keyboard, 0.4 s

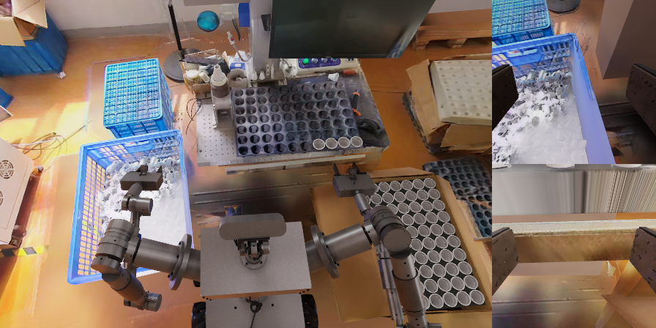R 417 1143 581, -7 35 93, 100 1 7, 78. L -450 1151 578, -2 63 78, 100 4 -1, 78. Camera 1114, -2 89 46, 100 2 0

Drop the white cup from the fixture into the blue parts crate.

L> d33 r21 w74 e6
